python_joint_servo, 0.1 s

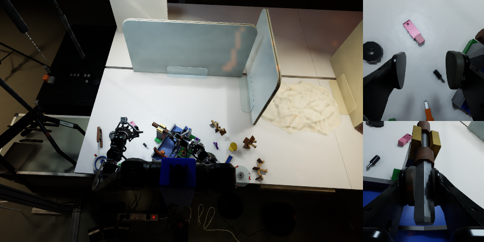R joints 19 10 -38 59 -11 20 19, 344 58 122, 54 80 -25, 84 -48 26, 18. L joints -4 -38 6 99 -45 13 50, 341 278 179, 68 -4 -74, 5 -99 9, 52. Camera -200 -13 1278, 48 1 -88, 4 -100 1
right.servo_j([0.326, 0.174, -0.669, 1.034, -0.186, 0.344, 0.338])
right.gripper.move(0.018)
left.servo_j([-0.063, -0.672, 0.104, 1.729, -0.777, 0.220, 0.880])
left.gripper.move(0.052)

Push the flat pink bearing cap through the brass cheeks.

right.gripper.move(0.003)
left.servo_j([-0.167, -0.501, 0.208, 1.465, -0.630, 0.279, 0.749])
